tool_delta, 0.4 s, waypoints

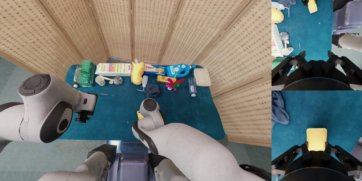R 70 806 114, -1 100 0, 26 1 -97, 57. L -250 544 100, -1 100 -1, -8 -1 -100, 85. Camera 853, 0 93 37, 100 0 0

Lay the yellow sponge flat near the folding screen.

R489495516500500501460
